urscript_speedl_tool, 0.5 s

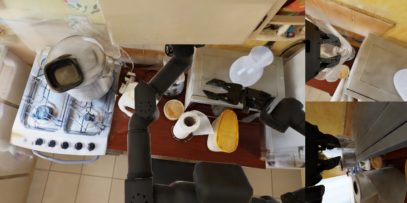R 254 871 344, -78 46 43, -48 0 -88, 37. L 134 942 506, 12 99 9, 23 6 -97, 37. Camera 1244, 0 96 30, 100 0 0

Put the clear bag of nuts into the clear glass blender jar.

speedl(in_tool([0.000, 0.000, 0.000, 0.00, 0.00, 0.00]), a=5) # right
rq_move(158) # right
speedl(in_tool([-0.008, 0.003, 0.038, 0.01, -0.08, 0.00]), a=5) # left
rq_move(115) # left
